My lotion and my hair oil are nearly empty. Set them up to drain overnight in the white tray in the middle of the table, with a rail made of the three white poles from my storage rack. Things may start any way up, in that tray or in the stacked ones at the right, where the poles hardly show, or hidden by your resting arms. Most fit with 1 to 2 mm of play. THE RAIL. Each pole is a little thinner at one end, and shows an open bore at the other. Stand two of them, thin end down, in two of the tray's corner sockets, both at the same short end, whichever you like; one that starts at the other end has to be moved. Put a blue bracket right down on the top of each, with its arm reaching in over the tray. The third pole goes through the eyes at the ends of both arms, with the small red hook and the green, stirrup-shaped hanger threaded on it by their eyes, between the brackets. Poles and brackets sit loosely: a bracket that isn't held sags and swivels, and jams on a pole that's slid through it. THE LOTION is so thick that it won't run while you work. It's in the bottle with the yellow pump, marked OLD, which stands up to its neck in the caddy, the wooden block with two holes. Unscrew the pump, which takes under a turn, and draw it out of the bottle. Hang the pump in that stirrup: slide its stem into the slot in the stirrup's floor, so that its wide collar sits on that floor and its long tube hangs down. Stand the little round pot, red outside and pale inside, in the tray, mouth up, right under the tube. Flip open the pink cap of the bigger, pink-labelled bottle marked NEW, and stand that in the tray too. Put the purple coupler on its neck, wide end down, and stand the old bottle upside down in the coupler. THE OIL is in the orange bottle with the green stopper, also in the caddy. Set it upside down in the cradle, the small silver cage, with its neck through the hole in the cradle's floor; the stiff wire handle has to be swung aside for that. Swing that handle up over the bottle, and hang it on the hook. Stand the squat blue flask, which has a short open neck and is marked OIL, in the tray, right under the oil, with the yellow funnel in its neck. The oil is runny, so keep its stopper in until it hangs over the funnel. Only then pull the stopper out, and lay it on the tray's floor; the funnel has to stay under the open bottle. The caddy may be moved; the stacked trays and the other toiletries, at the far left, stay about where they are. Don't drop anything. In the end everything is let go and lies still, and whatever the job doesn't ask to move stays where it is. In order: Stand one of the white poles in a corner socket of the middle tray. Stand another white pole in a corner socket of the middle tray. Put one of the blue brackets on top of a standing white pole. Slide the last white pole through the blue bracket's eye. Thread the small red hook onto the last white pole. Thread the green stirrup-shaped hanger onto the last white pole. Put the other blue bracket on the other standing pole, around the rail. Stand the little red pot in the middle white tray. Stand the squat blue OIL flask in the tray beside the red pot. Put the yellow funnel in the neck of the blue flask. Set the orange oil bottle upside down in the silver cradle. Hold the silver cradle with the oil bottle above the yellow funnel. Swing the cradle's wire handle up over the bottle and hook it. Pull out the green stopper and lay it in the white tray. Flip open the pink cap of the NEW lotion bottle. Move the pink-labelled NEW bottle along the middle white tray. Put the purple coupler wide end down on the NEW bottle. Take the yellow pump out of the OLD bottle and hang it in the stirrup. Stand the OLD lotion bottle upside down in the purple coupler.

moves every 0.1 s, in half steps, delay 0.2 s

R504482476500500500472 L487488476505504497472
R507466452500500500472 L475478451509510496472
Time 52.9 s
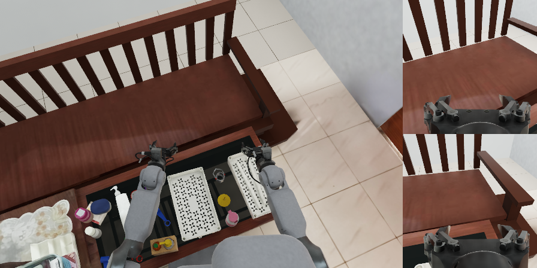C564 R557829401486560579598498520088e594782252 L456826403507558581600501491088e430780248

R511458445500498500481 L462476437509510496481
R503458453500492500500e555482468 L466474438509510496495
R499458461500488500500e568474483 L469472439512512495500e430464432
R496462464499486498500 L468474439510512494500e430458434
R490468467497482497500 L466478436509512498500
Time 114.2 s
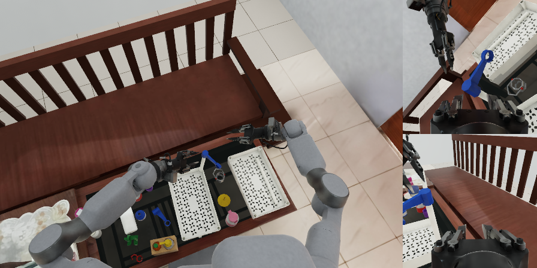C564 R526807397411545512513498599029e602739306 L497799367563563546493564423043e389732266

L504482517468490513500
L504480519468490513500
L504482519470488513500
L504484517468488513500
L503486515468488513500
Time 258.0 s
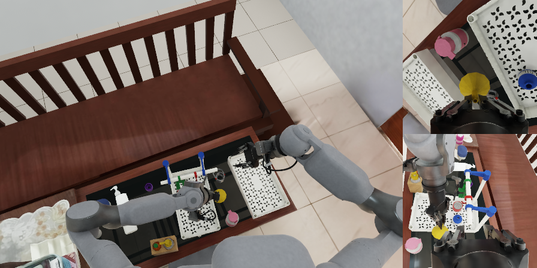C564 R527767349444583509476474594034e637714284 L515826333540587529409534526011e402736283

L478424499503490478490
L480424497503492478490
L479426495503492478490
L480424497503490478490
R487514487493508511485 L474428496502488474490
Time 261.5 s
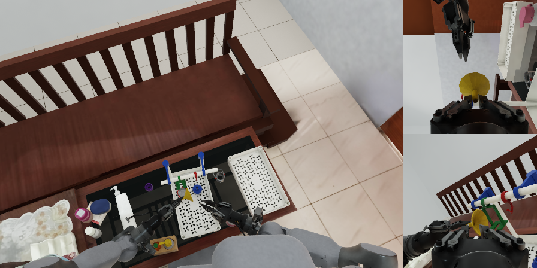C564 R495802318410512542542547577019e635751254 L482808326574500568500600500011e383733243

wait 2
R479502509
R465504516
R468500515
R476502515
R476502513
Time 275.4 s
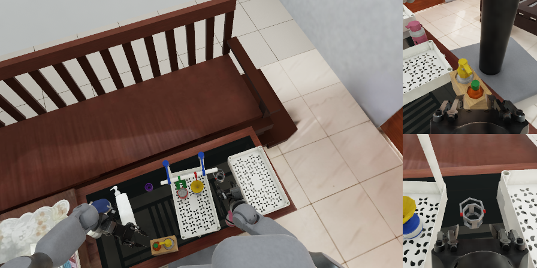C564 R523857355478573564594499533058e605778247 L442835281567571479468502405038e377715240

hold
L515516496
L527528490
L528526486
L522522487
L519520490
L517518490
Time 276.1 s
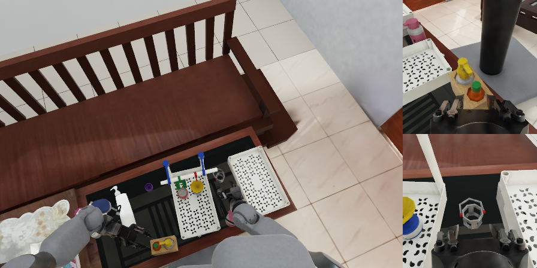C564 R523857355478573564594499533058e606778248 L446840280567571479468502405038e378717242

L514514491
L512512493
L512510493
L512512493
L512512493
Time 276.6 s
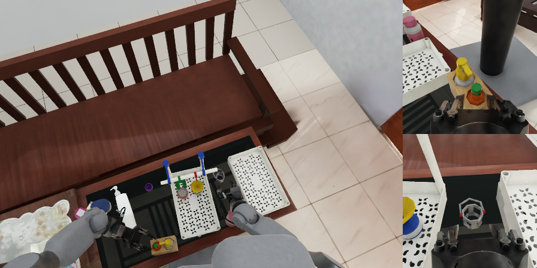C564 R523857355478573564594499533058e606778248 L449843279567571479469501405038e378719243

L510510492
L505504495498500500462
L503502497498500500462
L500502498500500500474
L500502500500500502480
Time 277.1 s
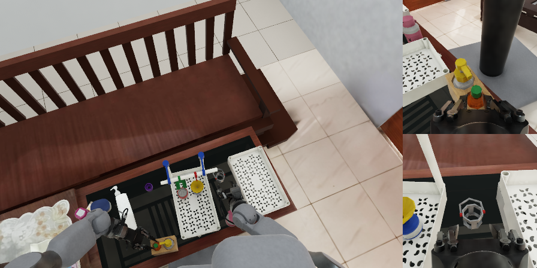C564 R523857355478573564594499533058e606778248 L451845278567571478468501405024e379720243

L500502500500500502480
L500502498500500500480
hold
hold
hold
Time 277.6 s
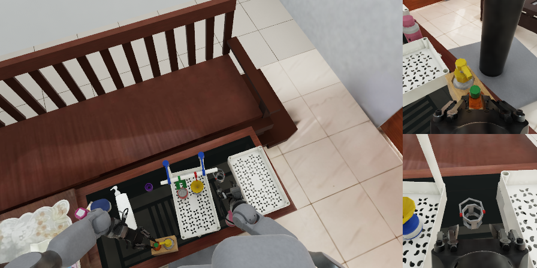C564 R523857355478573564594499533058e606778248 L451845278567571478468501405021e379719243

hold
L500468500
L500434500
L501418504504500501490
L502420507504502501490
L501444513511510505490
L498466524520516511490
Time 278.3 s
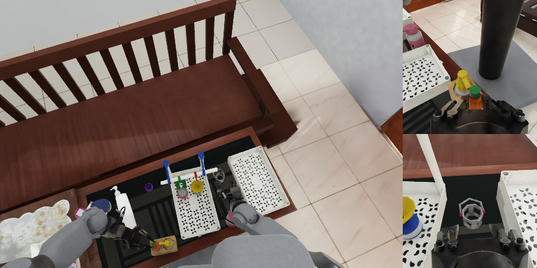C564 R523857355478573564594499533058e606778248 L450832277566572478468500405021e377712238

L501482529526518512490
L500490533529520515490
L497494528527520515490
L499492531527522515490
L497494530527522517490
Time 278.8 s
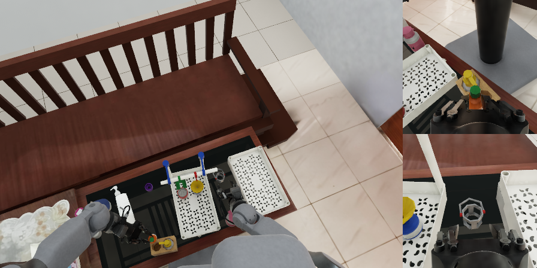C564 R523857355478573564594499533058e606778248 L447829284552584486452515414021e376707234

L501492531527520515490
L499496531527520515490
L497498530527522515490
L499502529527522515490
L497504528527520515490
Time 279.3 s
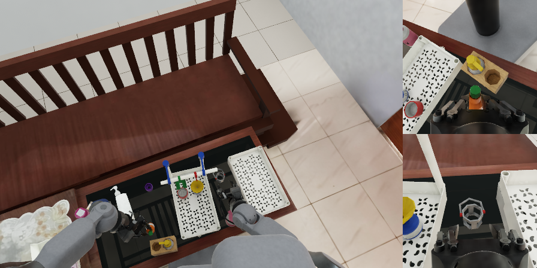C564 R523857355478573564594499533058e606778248 L444830293536593500433526430021e376705233

L498510524527520515490
L497514522527520517490
L499518520525522516490
L503522521525522514490
L501528521525520514490
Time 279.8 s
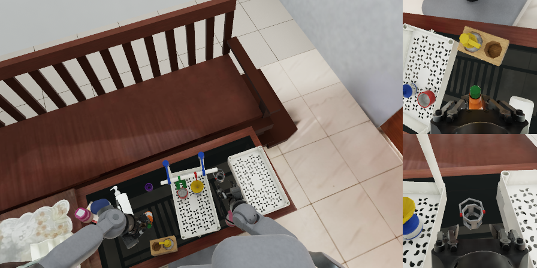C564 R523857355478573564594499533058e606778248 L440833301524596518419529450021e376706233

L500532518523520516490
L500534518523520516490
L497538522525520514490
L493544521525520516490
L491548520525520516490
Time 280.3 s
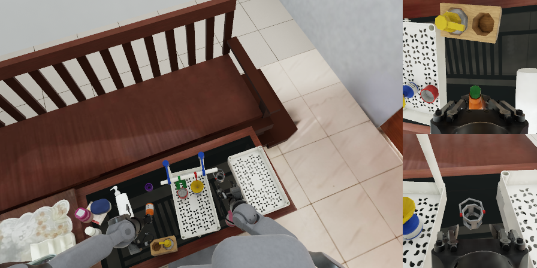C564 R523857355478573564594499533058e606778248 L439840310515591538407526474021e377711236

L495548521525520516490
L489550518522518518490e510550509
L494532507512510509490e506532499
L492528508510508509490
L493526521518512511490
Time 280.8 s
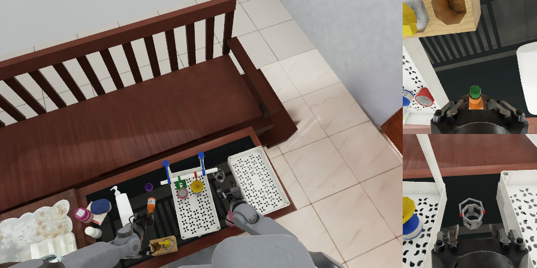C564 R523857355478573564594499533058e606778248 L437851317510582556401515497021e379720240

L495532513516512510490
L491522502507506506490
L493516504505504505490
L496512509509506506490
L499516506507506506490
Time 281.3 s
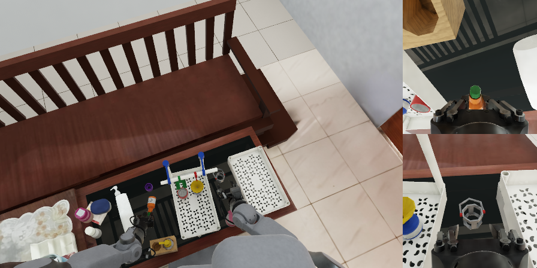C564 R523857355478573564594499533058e606778248 L435856322510575565400507507021e380727242

L495516505507504506490
L496514507507504504490
L497516505507506504490
L495512505507506506490
L496508501
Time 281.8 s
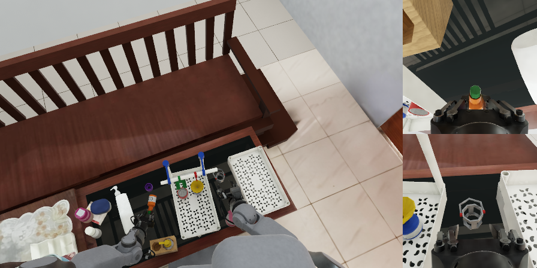C564 R523857355478573564594499533058e606778248 L435859324510571570401502513021e382730243

hold
hold
hold
L500510500
L502518500
L502520499
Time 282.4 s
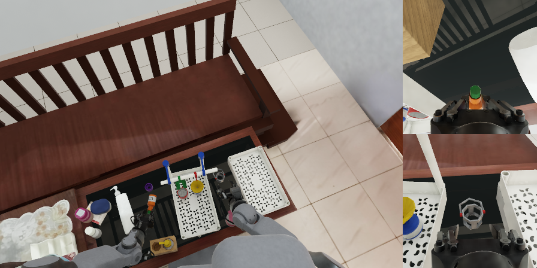C564 R523857355478573564594499533058e606778248 L434861325510570571401500514021e382732244

L500516498
L499516498
L498516500
L500516500
L500512500
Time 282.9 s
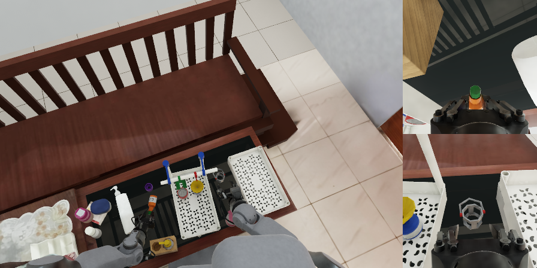C564 R523857355478573564594499533058e606778248 L434865325510570571401500514021e384735245

L500506498500498500518
L500502498500498500518
L500502498498500500515
L500500498498500500505
hold
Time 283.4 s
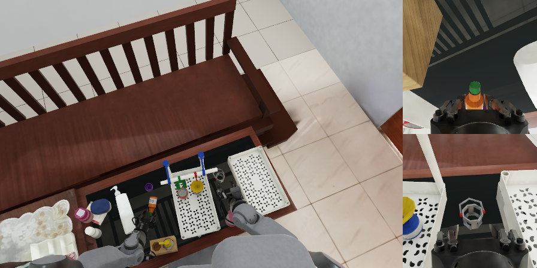C564 R523857355478573564594499533058e606778248 L434867325510570571401500513035e384736245

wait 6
L499488487
L497476477
L497464462
L497458452
L500474465
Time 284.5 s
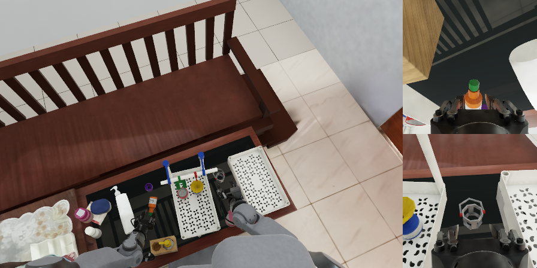C564 R523857355478573564594499533058e606778248 L433863322509570571401500513037e383733243

L503492486
L505500497
hold
hold
L503494513487500501517
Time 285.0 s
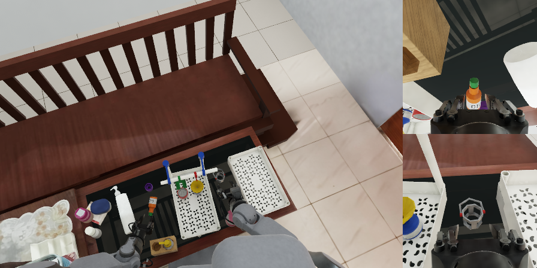C564 R523857355478573564594499533058e606778248 L433859317509571570401500513037e381728241

L506490528475500502517
L510472554475502502511
L510472554472502504500
L506474553472500504500
L510474554474500504500
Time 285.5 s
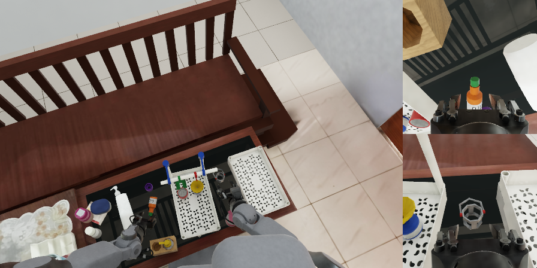C564 R523857355478573564594499533058e606778248 L434858320507585552401500514053e380725244

L507482539487502501500
L504484536489500502500
L497494522481500504500
L505484540485500503500
L498490526491500502500
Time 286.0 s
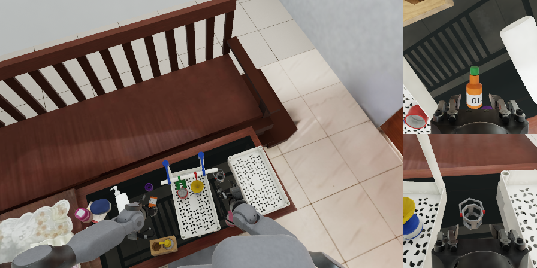C564 R523857355478573564594499533058e606778248 L435854327506594534401501515053e382726250

L499494520494500501500
L499496514489500502500
L501492523491500502500
L501492523491500502500
L500494518489500502500
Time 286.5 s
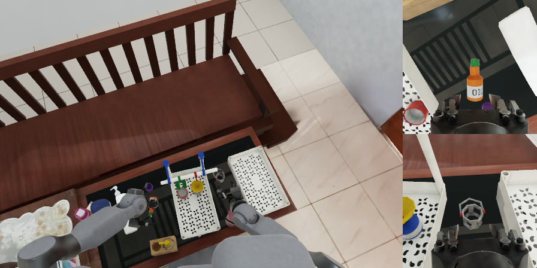C564 R523857355478573564594499533058e606778248 L436853331505597525401501515053e384727256

L500494518492500500500e508490533
L499494514e505486524
L496498507
hold
hold
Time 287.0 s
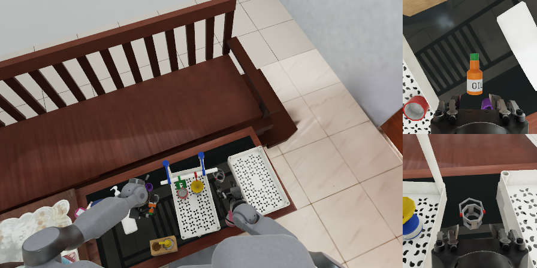C564 R523857355478573564594499533058e606778248 L436852333504598519401501515053e385727262

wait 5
L501522504
L500540508
L498538501500498502500
L496532501
L500528502e511500523
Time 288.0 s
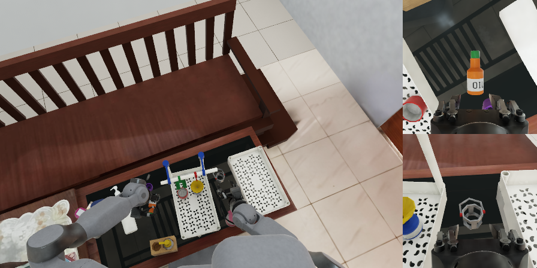C564 R523857355478573564594499533058e606778248 L436856335504598520401501515053e387728264

L500526502e510496525
L495518503
L497514503
L500514502
L500516500
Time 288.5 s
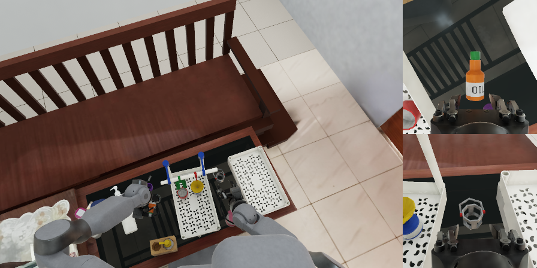C564 R523857355478573564594499533058e606778248 L436862336503598520401501514053e389729268

L499518498e506498516
L498514500e506494516
L498506501500500502460
L500500502500500500460
L500500500500500500460
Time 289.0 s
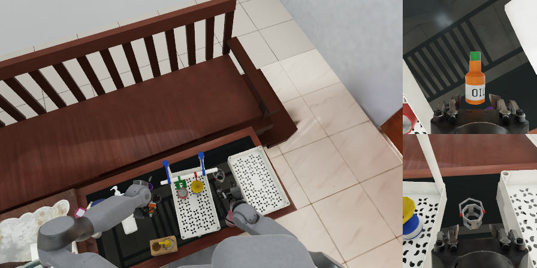C564 R523857355478573564594499533058e606778248 L436865337503598520401500514042e390730270

L498500500500500500466
L498500500500500500466
L498500500500500500466
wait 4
R494514515
R491528527
R490524524502502500500
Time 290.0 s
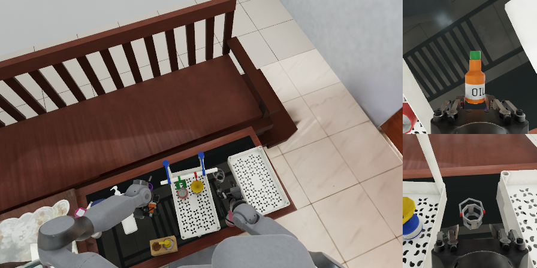C564 R523858356478573564594499533058e605778248 L436865337503598520401501514035e390730270

R493522519
R490520516
R492514517
R493512513
R493510511
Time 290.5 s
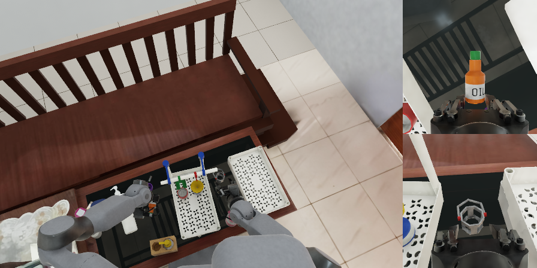C564 R522864362479573565595499532058e600779252 L436865337503598520401501514035e390730270

R493510511
R493508511
R491510510
R492506508
R495502505500500500460
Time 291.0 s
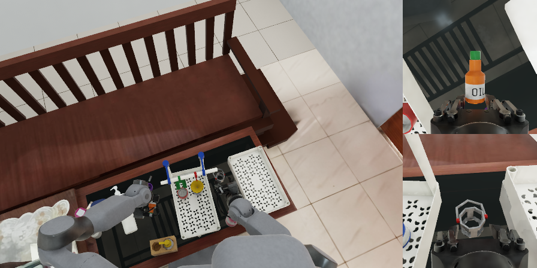C564 R521867364479573565595499532058e598780254 L436865337503598520401501514035e390730270

R496500501500500500460
R496498501500498500460
R496498501500498500460e504496507
R496498501500500500460
R500500500502500500460
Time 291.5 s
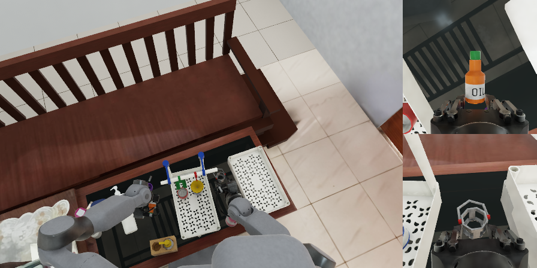C564 R520867365479573565595499532044e597780255 L436865337503598520401501514035e390730270

R498500500
hold
hold
hold
hold
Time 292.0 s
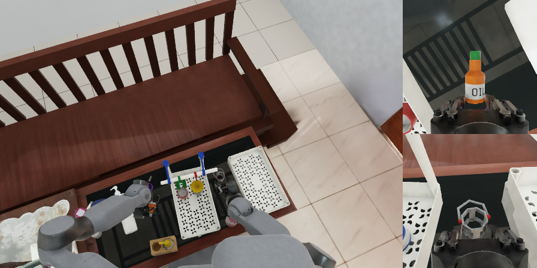C564 R520867365478573565595499532044e598779255 L436865337503598520401501514035e390729270

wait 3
R499468494498498500490 L500464500500502498490
R497438489498494501490 L500430500503504497490
R486432480497484505490 L505414505509506488490
R484450465495478505490 L512420503512512482490
R487460462495478505490 L504426501512512484490
R481462460495476505490 L506426501512512482490
R483460459495474505490e554458525 L508424502513512480490
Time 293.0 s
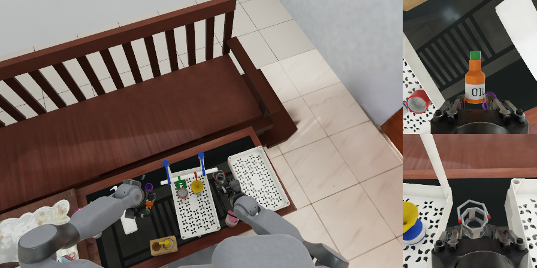C564 R519856358470575559590502543044e607775255 L436849337513596525402508520035e383720261

R485460461493476504490e554452532 L501426502514510483490
R486460464495476505490 L503424505514512483490
R479460460495474505490 L505422503513512480490e487460452
R486464457493474504490 L503424505514512483490
R485460461495476505490e536452531 L501426502514512485490
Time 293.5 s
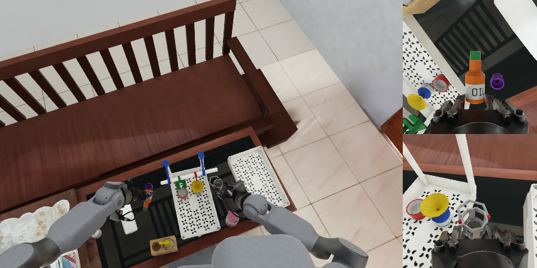C564 R516847346454577543577510563044e621764260 L437829337534588534409523534035e378709246

R487462462493476504490e535448535 L504426501512512482490
R483462459493474504490 L503426505514512483490
R485456453493470504490 L505416505517514479490
R483450442492466506490 L510404502519516474490
R483446442492464506490e524442539 L518414500521516474490
